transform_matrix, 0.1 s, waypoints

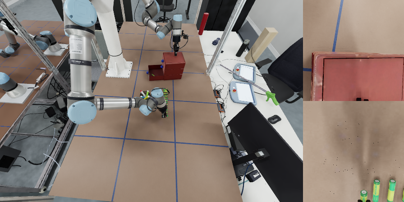R 513 -591 45, 27 0 -96, 2 100 0, 9. L 597 -12 232, 6 -42 -90, 14 -89 43, 8. Camera 431 -1133 1009, -4 58 -82, 100 6 0
right matrix: -0.962 0.016 0.274 0.513 0.015 1.000 -0.004 -0.591 -0.274 0.000 -0.962 0.045; gripper: 0.009
left matrix: 0.988 0.144 0.063 0.597 0.157 -0.893 -0.423 -0.012 -0.005 0.427 -0.904 0.232; gripper: 0.008

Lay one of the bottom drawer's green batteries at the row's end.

right matrix: -0.963 0.014 0.270 0.513 0.014 1.000 -0.002 -0.592 -0.270 0.002 -0.963 0.039; gripper: 0.000
left matrix: 0.988 0.142 0.062 0.596 0.155 -0.895 -0.419 -0.012 -0.004 0.423 -0.906 0.233
